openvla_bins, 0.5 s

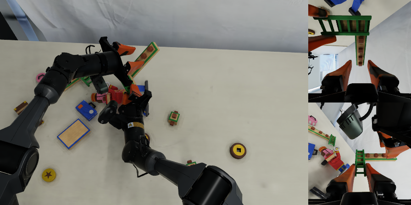R -73 -31 937, -13 -75 65, 61 -58 -54, 31. L -57 -132 901, 75 -22 62, -49 -82 30, 46. Camera 989, 0 -46 -89

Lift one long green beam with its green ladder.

128 128 128 128 128 128 0 136 123 138 128 128 128 117
